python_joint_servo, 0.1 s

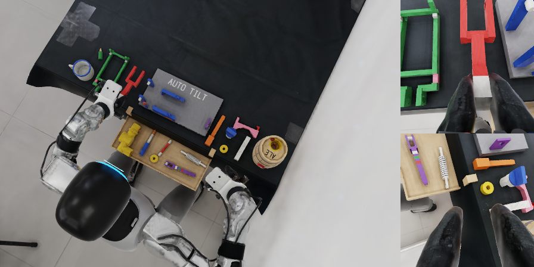R joints 19 -70 -20 -31 15 17 56, 215 -196 110, 39 50 -78, 92 -24 31, 28. L joints -5 22 13 -34 -37 77 14, 277 207 56, 70 -1 -71, -1 -100 0, 14. Camera 101 -177 1220, 16 9 -98, 49 -87 0
right.servo_j([0.336, -1.227, -0.347, -0.544, 0.264, 0.302, 0.979])
right.gripper.move(0.028)
left.servo_j([-0.088, 0.383, 0.231, -0.593, -0.649, 1.342, 0.245])
left.gripper.move(0.014)

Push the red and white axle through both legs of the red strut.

right.servo_j([0.230, -1.297, -0.187, -0.535, 0.191, 0.227, 0.983])
left.gripper.move(0.000)
